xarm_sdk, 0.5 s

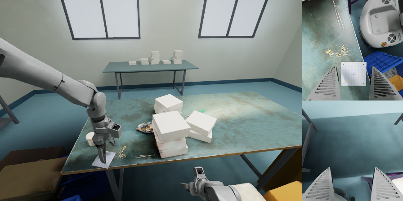R 438 -224 -193, 50 1 -87, 1 -100 0, 119. L 479 260 70, 0 -1 -100, -98 21 0, 99. Base. Camera 44 27 655, 86 0 -50, -1 -100 0
right.set_servo_cartesian([438.2, -223.9, -193.0, -179.7, -29.9, 0.3])
right.set_gripper_position(840)
left.set_servo_cartesian([479.3, 259.8, 70.0, 179.9, -0.4, -101.9])
left.set_gripper_position(700)
base.move(0.0, 0.0, 0.0)

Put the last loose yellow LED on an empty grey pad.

right.set_servo_cartesian([438.2, -223.9, -193.0, -179.7, -29.8, 0.3])
right.set_gripper_position(845)
left.set_servo_cartesian([474.9, 261.6, 81.6, 179.8, -0.1, -101.6])
left.set_gripper_position(850)
base.move(0.0, 0.1, 0.0)
